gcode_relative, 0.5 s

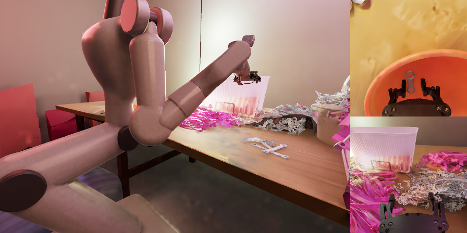R 461 -310 244, 92 28 -27, 30 -95 2, 70. L 430 472 17, -1 0 -100, -79 -61 0, 32. Camera -311 -681 244, 66 72 -20, 74 -67 0

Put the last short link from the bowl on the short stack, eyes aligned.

T2 G91 G1 X0.4 Y0.2 Z-3.2 A-0.1 B-0.1 C-0.3 S20.1
